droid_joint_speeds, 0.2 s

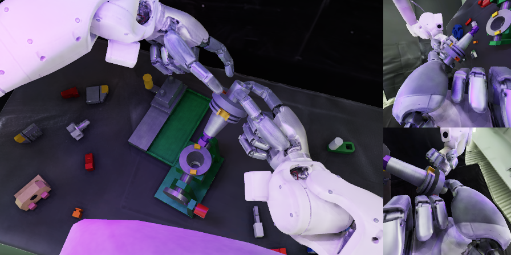R joints 84 -53 -9 118 15 -41 15, 477 -12 304, 41 88 22, -65 12 75, 27, tips -44 -77 198, -43 -114 200, -21 -75 99, -2 -79 92, 15 -87 82. L joints 100 -37 -2 74 -20 46 -34, 482 34 306, -57 -62 -54, 74 -10 -67, 89, tips -61 49 199, -63 153 198, -20 75 102, 0 77 96, 19 83 84. Camera 187 3 796, 38 9 -92, 24 -97 0

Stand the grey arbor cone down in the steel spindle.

[0.00, 0.00, 0.00, 0.00, 0.00, 0.00, 0.00, 1.00, 0.000, 0.000, 0.000, 0.000, 0.000, 0.000, 0.000, 0.000, 0.000, 0.000, 0.000, 0.000, 0.000, 0.000, 0.000, 0.00, 0.04, -0.02, -0.03, 0.09, 0.01, -0.07, 0.05, 0.000, 0.000, 0.000, 0.000, 0.000, 0.000, 0.000, 0.000, 0.000, 0.000, 0.000, 0.000, 0.000, 0.000, 0.000]
